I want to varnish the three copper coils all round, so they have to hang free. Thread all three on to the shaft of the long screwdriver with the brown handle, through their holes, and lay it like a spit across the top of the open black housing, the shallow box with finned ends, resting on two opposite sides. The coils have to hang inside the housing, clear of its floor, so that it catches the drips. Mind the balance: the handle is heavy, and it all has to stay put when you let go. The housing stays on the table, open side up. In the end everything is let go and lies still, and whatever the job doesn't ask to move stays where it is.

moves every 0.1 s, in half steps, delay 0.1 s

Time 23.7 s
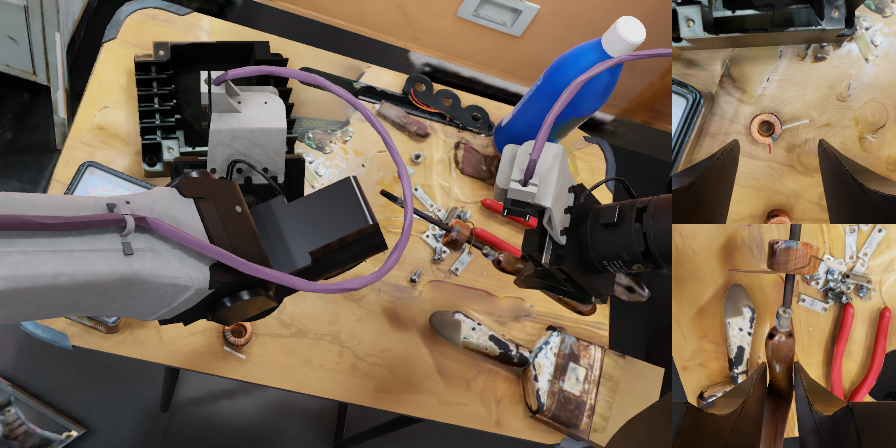C564 R579654304450585516530500595019 L514662318498572570599492510056

L487508510514496517500
L488508511516494516500
L488502511514494513500
L490496510511494507500
L493490511510494501500
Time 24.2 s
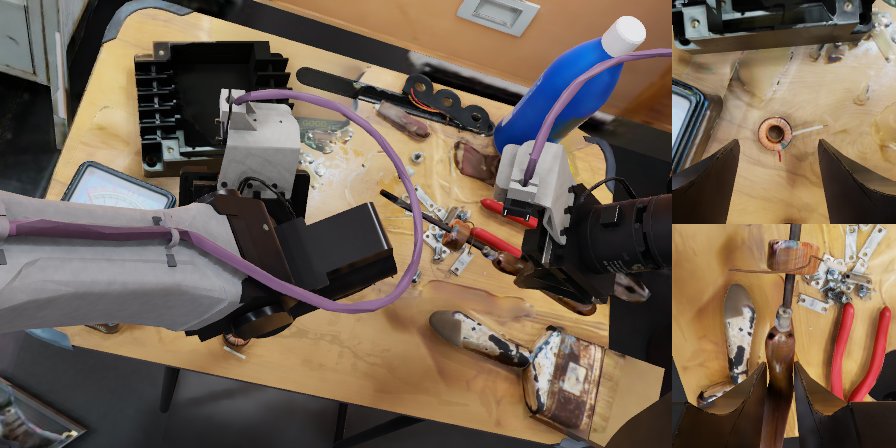C564 R579654304450585516530500595019 L513665318491568573599503510056

L494490510509496500500
L495492507507496501500
L495492507507496501500
L497494506506496499500
L498496504
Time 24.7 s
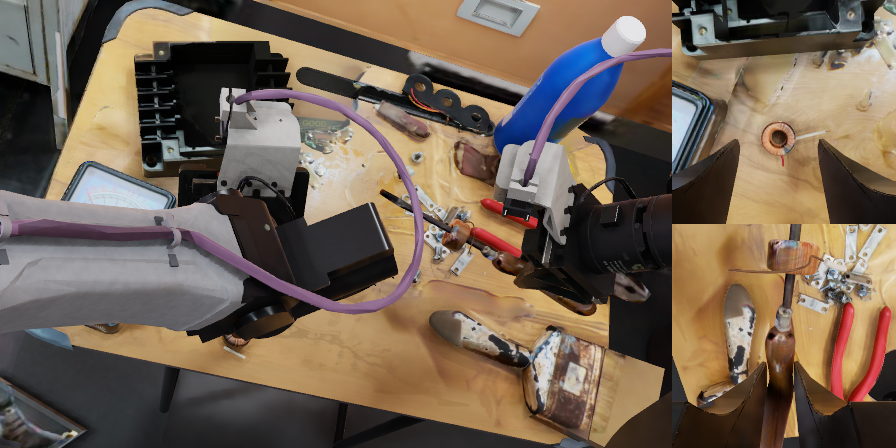C564 R579654304450585516530500595019 L512664319490566574599503511056

hold
hold
hold
hold
L499512503
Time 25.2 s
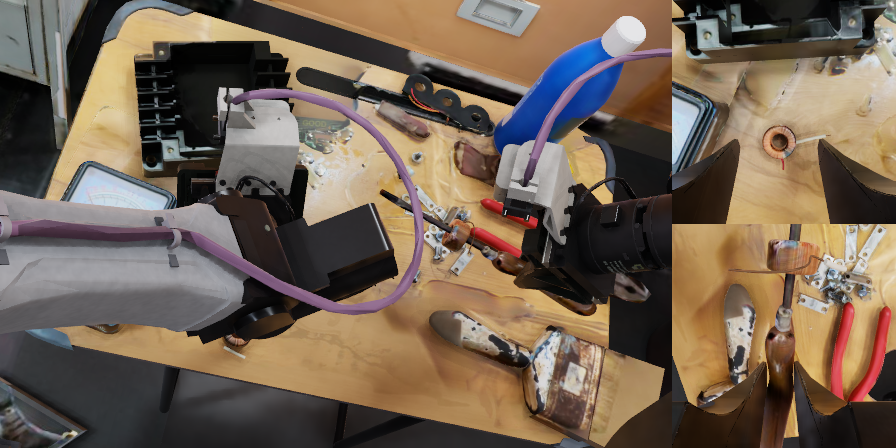C564 R579654304450585516530500595019 L512663319489565575599503512056

L497522506
L490534503498500504494
L481544499496500509494
L478544498494500510500
L478536498496500509500
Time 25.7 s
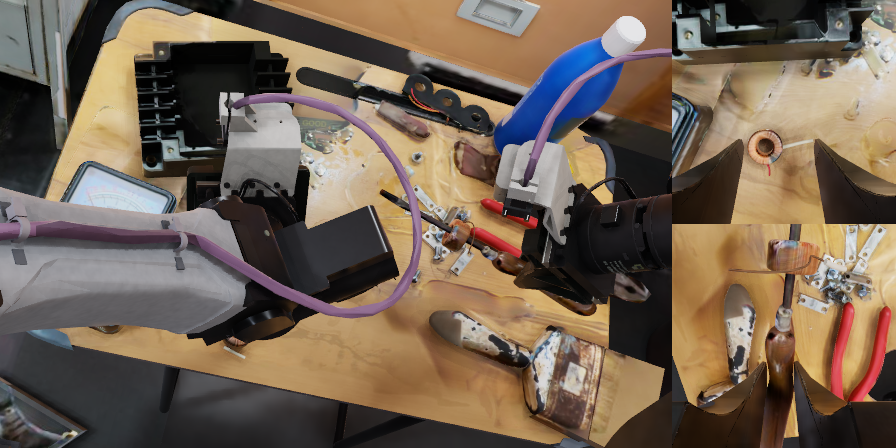C564 R579654304450585516530500595019 L514666320492564576599498512051

L480534497496500509500
L482536496496502509500
L480538497496500509500
L478534498496500509500
L478526498496500509500
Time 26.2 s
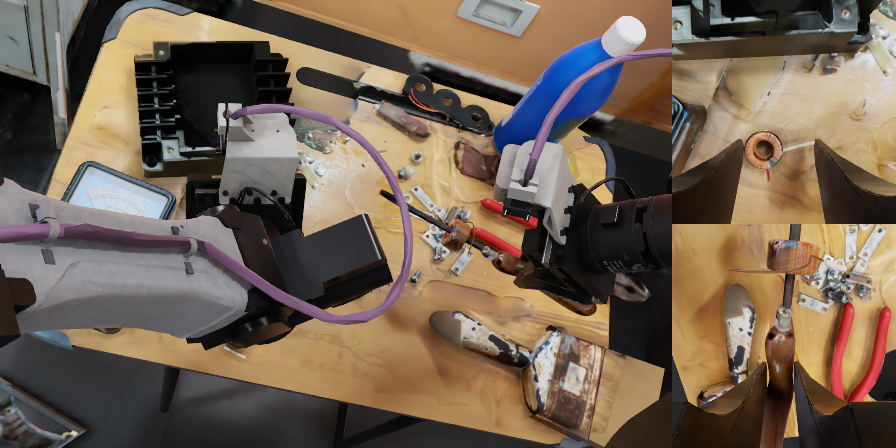C564 R579654304450585516530500595019 L514669320492564576599498512051

L480522497496500509500
L480520497496500509500
L480518497496500509500
L481518499495500507500
L485514497497502506500
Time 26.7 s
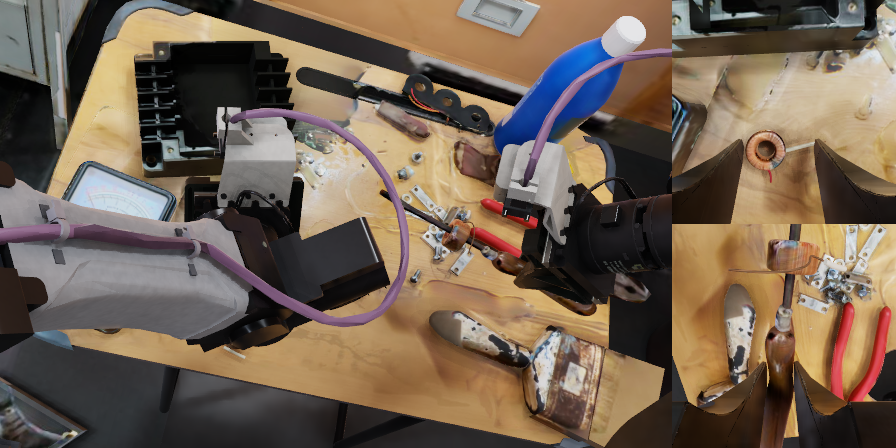C564 R579654304450585516530500595019 L514671320491564576599500512051

L490510499497502506500
L496506500
hold
hold
hold
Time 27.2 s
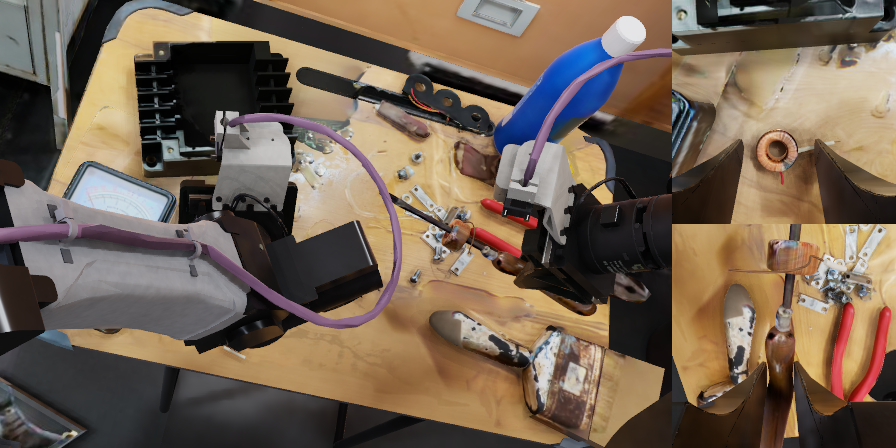C564 R579654304450585516530500595019 L512672320489565575599503511051

hold
L502498499499500498464
L500498500499500498463
L501498502501500497480
L501498502501500497487
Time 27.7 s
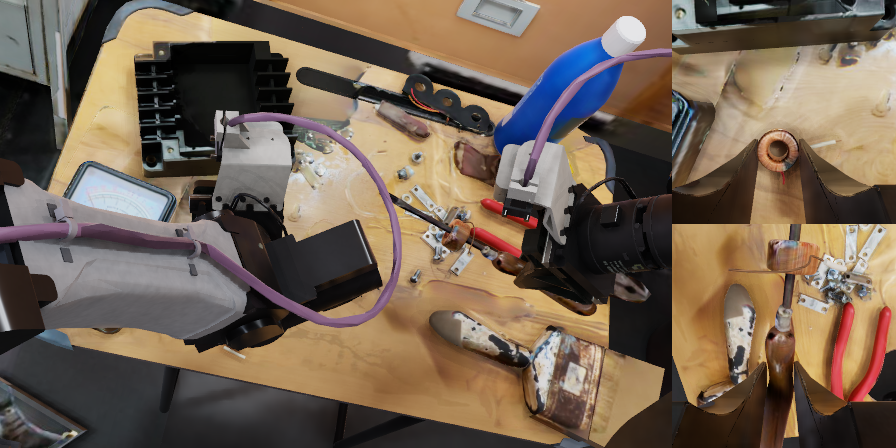C564 R579654304450585516530500595019 L512672320490565575599503511028

L500498500502500499487
L500498500500500500487
L500486500501500497490
L503474501499500494490
L505460502495498480490
L512446505491498464490
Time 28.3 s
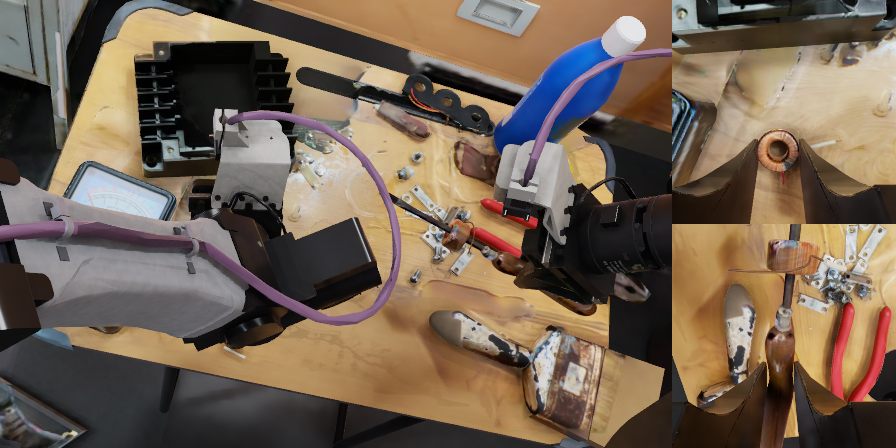C564 R579654304450585516530500595019 L512672320490566574599502511028

L517442506488498454490
L522446506485500453490
L526456501482502453490
L530460499481502451490
L532462500481502451490
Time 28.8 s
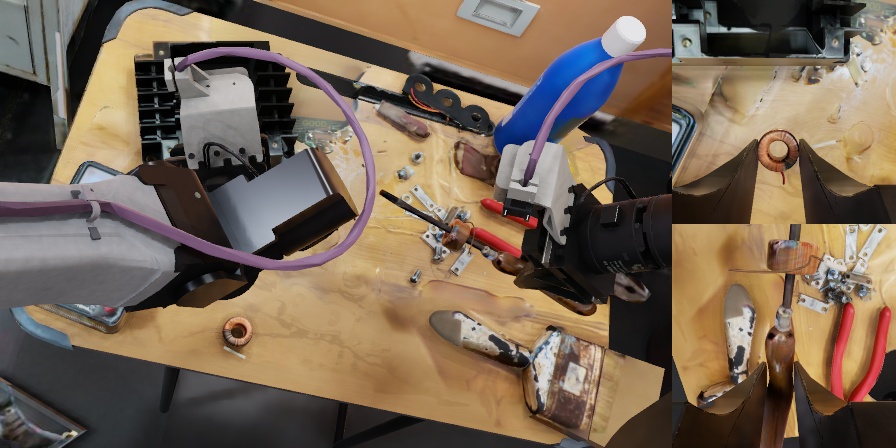C564 R579654304450585516530500595019 L514662323508572570596476515028

L537462500480502449490
L539464501480502449490
L541466500479502447490
L541468500479502447490
L542468497479502447490
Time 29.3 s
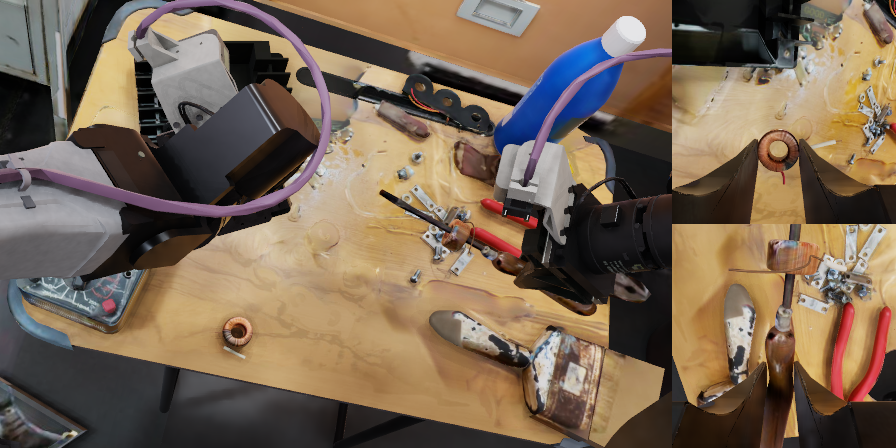C564 R579654304450585516530500595019 L520657326529572563584449519028

L544468496479502447490
L543468494478502446490
L543470494478502446490
L541476491477502447490
L541480488476504449490
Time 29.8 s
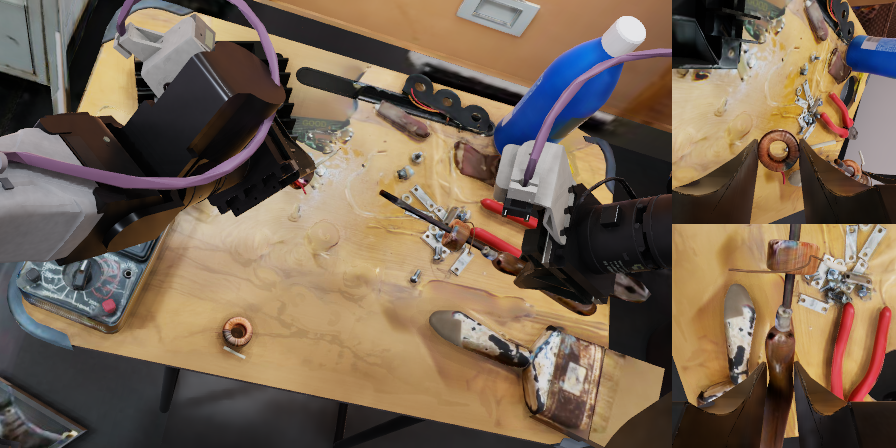C564 R579654304450585516530500595019 L527652329552563558562426526028

L539490487474504450490
L536500487472504451490
L534504483471504452490
L534508479470504455490
L533508477472506458490
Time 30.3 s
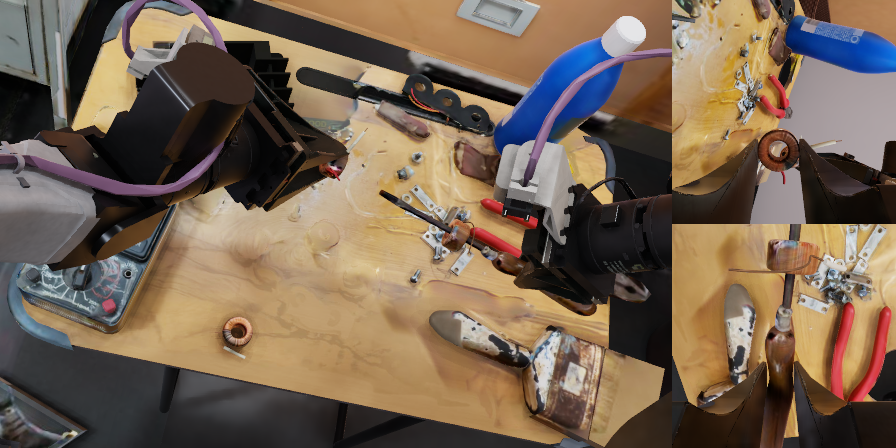C564 R579654304450585516530500595019 L535649330571546554534411532028

L522508478475504473490
L519510478480506486490
L521502481488508491490
L525500484492508493490
L525500484495508496490
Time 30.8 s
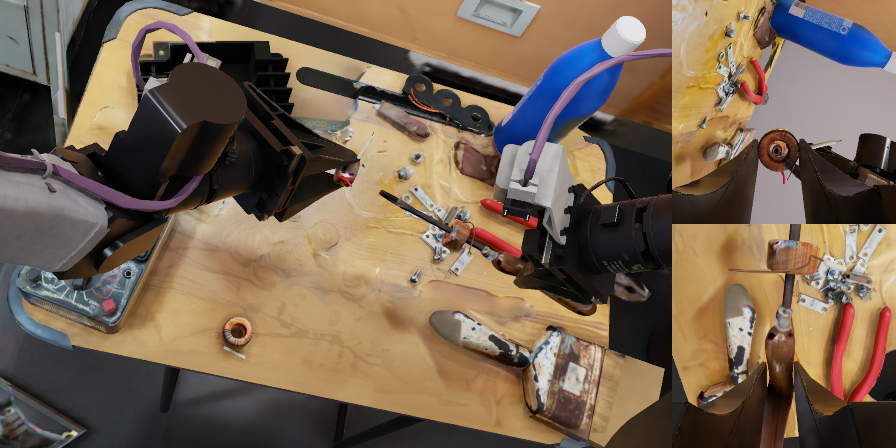C564 R579654304450585516530500595019 L538651328577541549522411540028

L531494482497510495490
L534490483497510495490
L532486487499508494490
L527480491501508493490
L524480493501506493490
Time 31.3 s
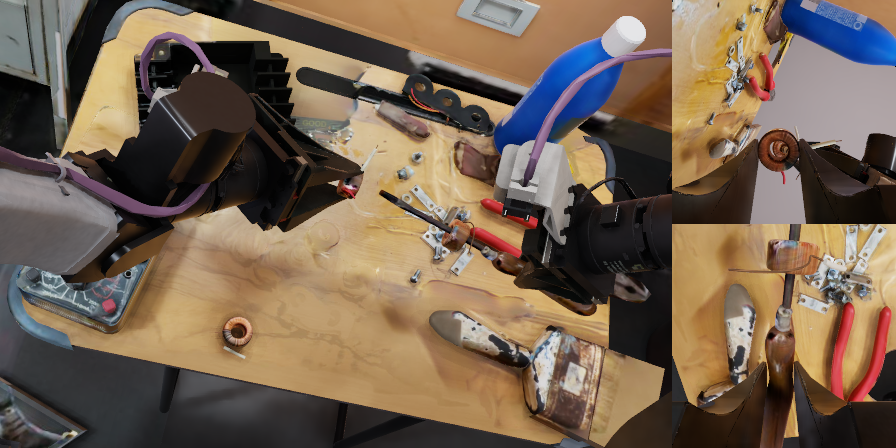C564 R579654304450585516530500595019 L539653327577543547523412542028

L523480496501506493490
L523480496501506493490
L522480494501506493490
L519482494499506494490
L511490496
L505496497
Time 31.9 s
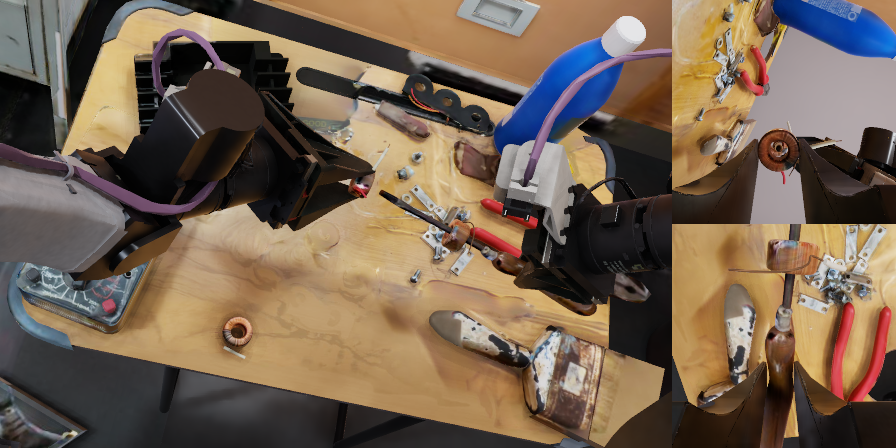C564 R579654304450585516530500595019 L542650326579541545522411541028

hold
hold
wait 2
L504504495
L508508493499502503490
L509506495
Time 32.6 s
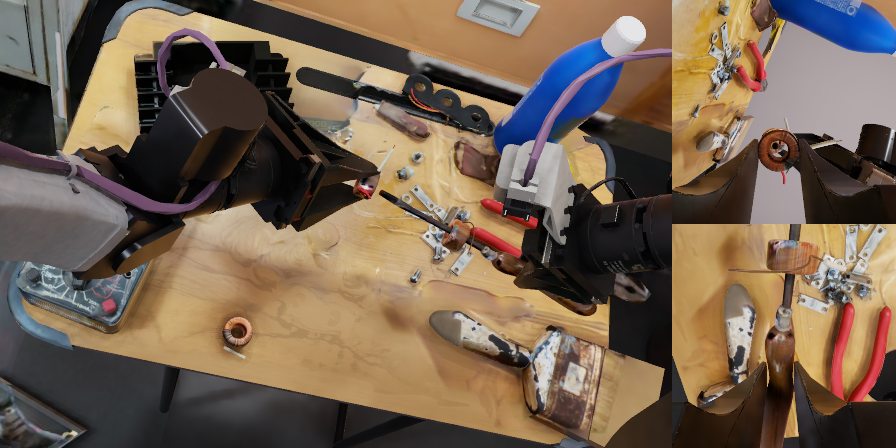C564 R579654304450585516530500595019 L543650325580540544522412541028

L509502500
L512500498502502499490
L514500497
L509500500
L504496502
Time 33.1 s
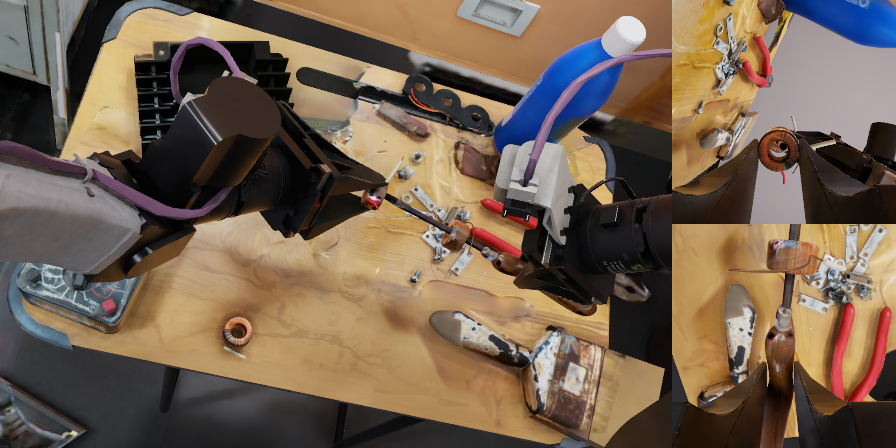C564 R579654304450585516530500595019 L545652324581542542524412542028

L500496504
L500496504
L501496506
L500496504
L500496504
L500496504
L500498504
